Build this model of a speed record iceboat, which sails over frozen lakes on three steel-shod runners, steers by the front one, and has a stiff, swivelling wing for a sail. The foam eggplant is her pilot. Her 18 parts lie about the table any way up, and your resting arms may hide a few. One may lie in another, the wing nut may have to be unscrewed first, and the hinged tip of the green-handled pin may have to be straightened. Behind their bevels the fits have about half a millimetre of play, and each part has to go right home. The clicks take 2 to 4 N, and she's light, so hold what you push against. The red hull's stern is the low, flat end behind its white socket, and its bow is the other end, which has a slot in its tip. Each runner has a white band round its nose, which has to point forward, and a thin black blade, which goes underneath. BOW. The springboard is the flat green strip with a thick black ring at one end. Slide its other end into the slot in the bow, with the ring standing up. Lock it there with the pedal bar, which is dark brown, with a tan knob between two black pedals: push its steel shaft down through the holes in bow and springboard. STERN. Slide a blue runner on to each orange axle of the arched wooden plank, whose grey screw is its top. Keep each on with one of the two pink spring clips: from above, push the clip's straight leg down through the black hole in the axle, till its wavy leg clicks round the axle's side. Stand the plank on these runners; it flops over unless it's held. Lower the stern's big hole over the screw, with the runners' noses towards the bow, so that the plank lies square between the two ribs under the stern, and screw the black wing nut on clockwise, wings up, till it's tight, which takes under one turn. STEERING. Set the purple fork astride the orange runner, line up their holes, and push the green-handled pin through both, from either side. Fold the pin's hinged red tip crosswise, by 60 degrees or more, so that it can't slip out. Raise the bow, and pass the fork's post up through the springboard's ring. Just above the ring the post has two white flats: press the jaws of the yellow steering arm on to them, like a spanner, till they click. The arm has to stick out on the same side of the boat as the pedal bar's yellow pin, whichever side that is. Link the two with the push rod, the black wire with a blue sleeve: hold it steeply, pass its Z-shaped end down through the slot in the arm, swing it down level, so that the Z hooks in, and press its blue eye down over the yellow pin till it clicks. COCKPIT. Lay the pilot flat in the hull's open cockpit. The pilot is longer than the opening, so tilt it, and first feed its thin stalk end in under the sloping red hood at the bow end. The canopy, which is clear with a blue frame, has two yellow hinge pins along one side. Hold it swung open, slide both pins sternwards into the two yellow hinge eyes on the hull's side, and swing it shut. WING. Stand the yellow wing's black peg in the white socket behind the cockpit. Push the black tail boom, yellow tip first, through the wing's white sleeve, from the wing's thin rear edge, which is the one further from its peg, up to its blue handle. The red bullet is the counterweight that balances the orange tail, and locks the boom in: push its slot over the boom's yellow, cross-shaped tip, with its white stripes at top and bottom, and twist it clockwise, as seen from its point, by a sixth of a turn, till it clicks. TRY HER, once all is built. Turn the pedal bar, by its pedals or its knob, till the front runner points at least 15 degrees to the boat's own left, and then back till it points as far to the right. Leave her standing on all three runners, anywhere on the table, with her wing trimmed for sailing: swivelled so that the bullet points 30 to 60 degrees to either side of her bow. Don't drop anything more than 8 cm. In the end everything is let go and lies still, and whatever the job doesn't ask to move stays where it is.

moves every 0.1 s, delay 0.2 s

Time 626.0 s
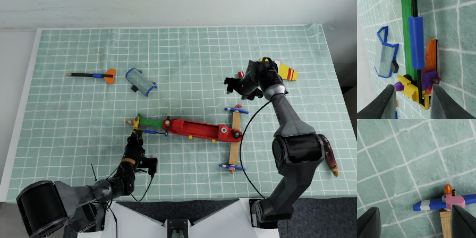C569 R557706355489598517594516470054 L463712317509551585488586450027

R541498495500494493500
R532497496500496494500
R531496494500495494500
R534496492500495494500
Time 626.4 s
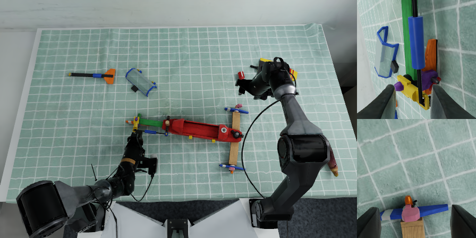C569 R569707354494599516596510474054 L463712317509551585488586450027

R541497490499494493500
R531497492500496494500
R531497491499496494500
R533497489498495494500
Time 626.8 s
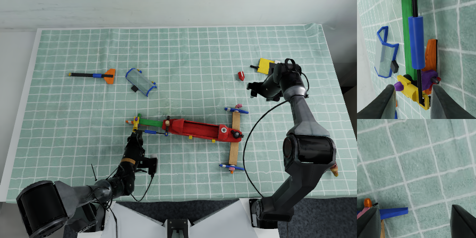C569 R581708352500599514598503479054 L463712317509551585488586450027

R539498486498494493500
R530497489499495495500
R530497487498495495500
R532497485497495494500
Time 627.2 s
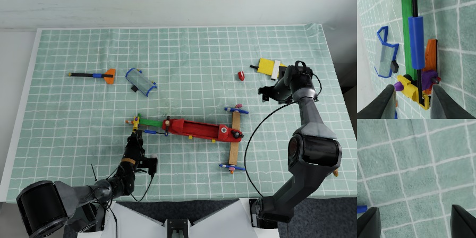C569 R590709348504599511599497484054 L463712317509551585488586450027

R538497482497494493500
R529497486498496495500
R528497485498496495500
R530497482497495495500
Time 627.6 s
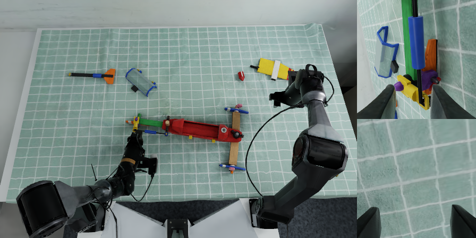C569 R603710343510599507599491490054 L463712317509551585488586450027

R535498479496494495500
R527497484497495496500
R527498483497495496500
R528498479496495495500
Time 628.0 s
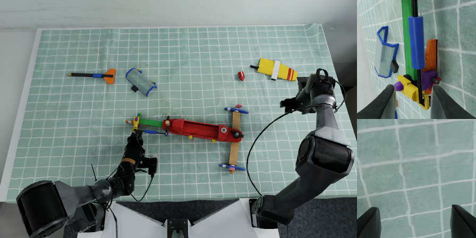C569 R613711337514599503599487496054 L463712317509551585488586450027

R533499475495494495500
R526497482497496496500
R525498481497495496500
R526499478496495496500
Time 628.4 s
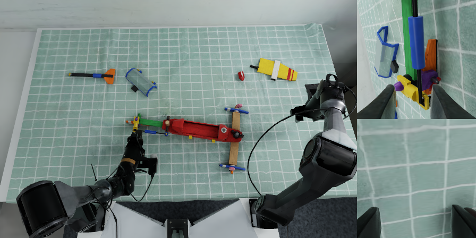C569 R622712329517599497599483503054 L463712317509551585488586450027

R530500474495494496500
R524498481497495496500
R521499484498495497500
R519500485498496497500
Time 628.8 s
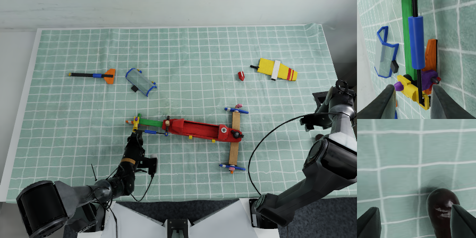C569 R629713321519598491598482508054 L463712317509551585488586450027

R518500486498496497500
R516500488499497498500
R513500491499497498500
R510500493500497498500
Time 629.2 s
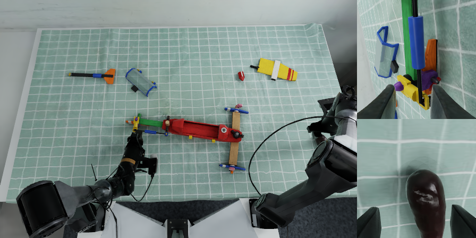C569 R635714315521597488597481513054 L463712317509551585488586450027

R507500496
R506502498
R506502500
R506504500501500498500
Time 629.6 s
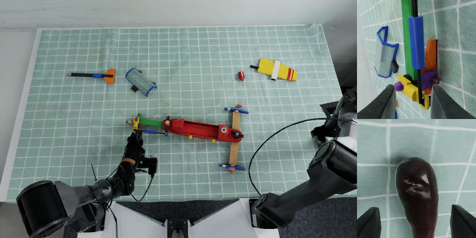C569 R638716312521597487597481516054 L463712317509551585488586450027

R506505500
R505505500
R503504501
R502502502
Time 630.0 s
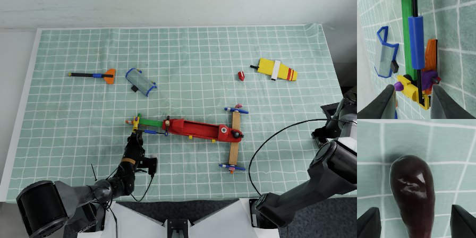C569 R639717311522597487597480517054 L463712317509551585488586450027

R502501503
R502501503
R502501503
R501500502
hold
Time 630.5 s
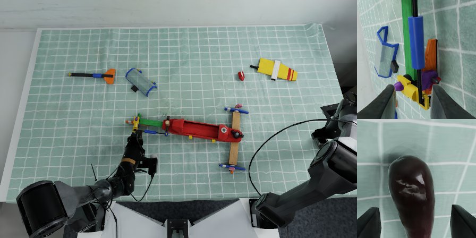C569 R640717311522597487597480517054 L463712317509551585488586450027

hold
hold
hold
R499499501498498499500
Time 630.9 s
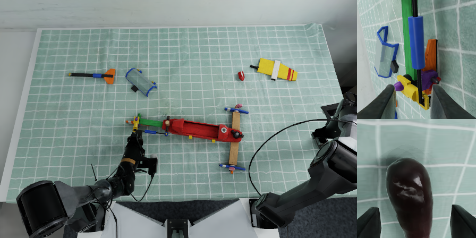C569 R640717312523597488596479516054 L463712317509551585488586450027

R497499502496497497500
R495499504494496494500
R493499505493496493500
R492499504492496493500
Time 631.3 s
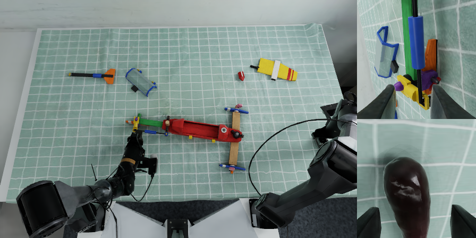C569 R640717312527595486595476519054 L463712317509551585488586450027

R493499502493497494500
R493499501493497494500
R495500499494498497500
R497500497496499499500
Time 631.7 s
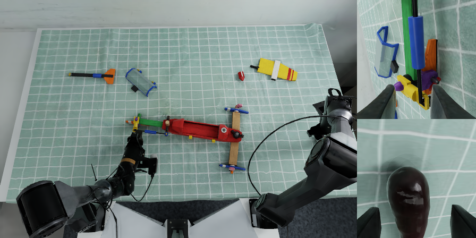C569 R638717315535592483592469525054 L463712317509551585488586450027

R497500497
R498499497
R498499497
R498499496
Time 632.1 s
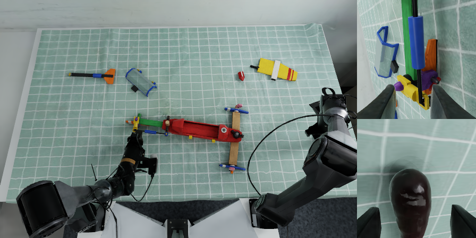C569 R638717315537591482591469527054 L463712317509551585488586450027

R498500497
hold
hold
hold
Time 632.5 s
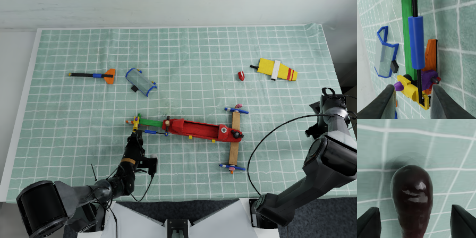C569 R638717314536591480591469527054 L463712317509551585488586450027

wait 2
R502504499
R503508498499500499500
R505513497
R506515498499499499500
R507515499
R507511500
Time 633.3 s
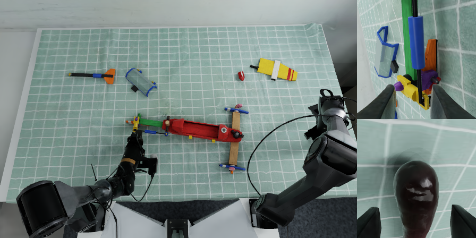C569 R638719312537590477591470528054 L463712317509551585488586450027

R507509500
R506509500
R506509500
R506509500
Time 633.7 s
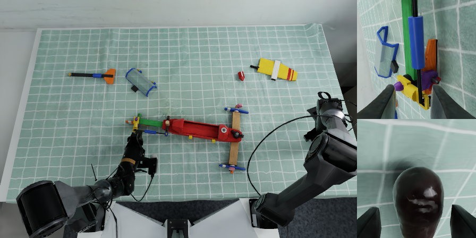C569 R639722311537590476591470530054 L463712317509551585488586450027

R505508500
R505508500
R504506501
R504504502
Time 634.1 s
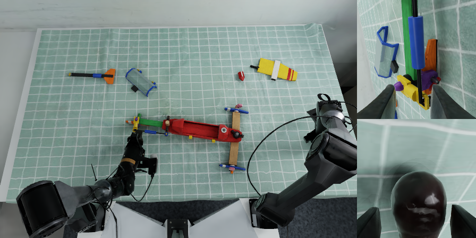C569 R640725311537590476591470530054 L463712317509551585488586450027

R503502502
R503502502
R503502502
R503502502
R502501502
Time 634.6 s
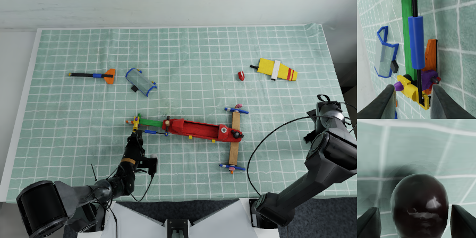C569 R640726311537590476591470530054 L463712317509551585488586450027

hold
hold
R501500500500500500495
R501500500499500500495
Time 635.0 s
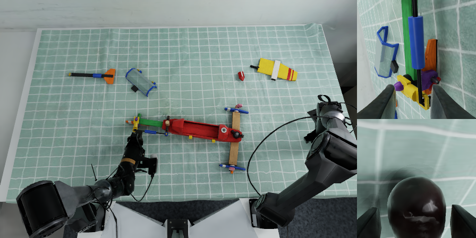C569 R641726311537590477591470529054 L463712317509551585488586450027

R500500500499500500494
R500499501500500500494
R501498502500500499494
R501498502500500499494
